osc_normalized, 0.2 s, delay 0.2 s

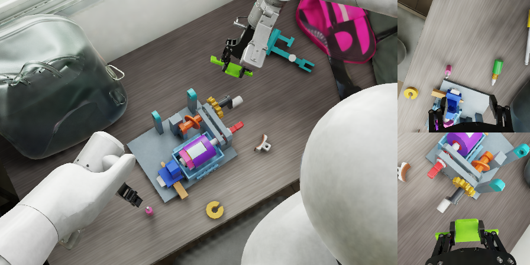R 454 -143 160, -13 48 -87, 69 67 27, 35. L 324 231 184, 0 0 -100, 88 48 0, 68. Camera 52 198 1220, 27 -16 -95, -51 -86 0

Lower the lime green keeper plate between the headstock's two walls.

[-0.066, 0.082, 0.053, 0.155, 0.124, -0.125, 1.00, 0.000, 0.000, 0.000, 0.000, 0.000, 0.000, -0.93]
